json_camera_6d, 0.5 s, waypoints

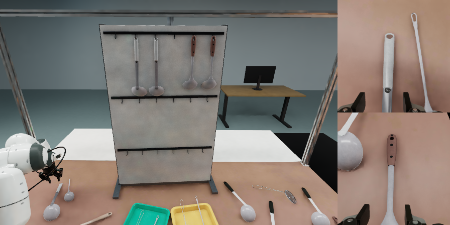R 1001 623 933, 9 60 79, 98 8 -17, 48. L -786 469 1291, -6 85 53, 94 -13 31, 51. Camera 1057, 0 -92 -38
{"right": {"position": [1.001, 0.623, 0.933], "rotation": [0.163, -0.793, 0.586, 0.982, 0.076, -0.171], "gripper": 0.048}, "left": {"position": [-0.786, 0.469, 1.291], "rotation": [-0.327, -0.515, 0.792, 0.943, -0.129, 0.305], "gripper": 0.051}}

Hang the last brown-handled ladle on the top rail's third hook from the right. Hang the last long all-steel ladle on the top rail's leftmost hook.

{"right": {"position": [1.006, 0.659, 0.975], "rotation": [0.162, -0.789, 0.592, 0.983, 0.077, -0.166], "gripper": 0.049}, "left": {"position": [-0.791, 0.515, 1.321], "rotation": [-0.327, -0.517, 0.791, 0.943, -0.125, 0.308], "gripper": 0.052}}
